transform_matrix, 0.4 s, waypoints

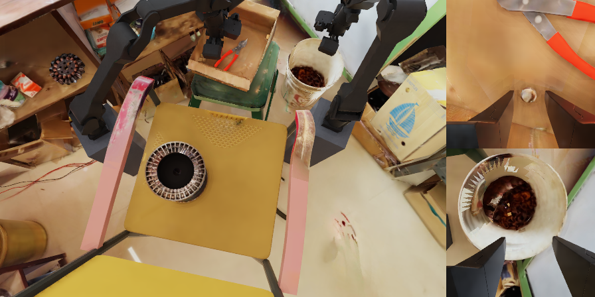R 347 -444 34, 16 -2 -99, 88 -45 15, 45. L 308 -14 87, 13 -8 -99, -97 19 -14, 30. Camera -294 -11 903, 25 -1 -97, -3 -100 0
right matrix: 0.443 0.883 0.157 0.347 0.895 -0.446 -0.021 -0.444 0.051 0.150 -0.987 0.034; gripper: 0.045
left matrix: -0.199 -0.972 0.128 0.308 -0.978 0.190 -0.083 -0.014 0.057 -0.142 -0.988 0.087; gripper: 0.030

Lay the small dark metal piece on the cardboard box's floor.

right matrix: 0.443 0.883 0.157 0.347 0.895 -0.446 -0.021 -0.444 0.051 0.149 -0.987 0.034
left matrix: -0.181 -0.975 0.126 0.299 -0.982 0.173 -0.074 0.000 0.050 -0.137 -0.989 0.134; gripper: 0.024
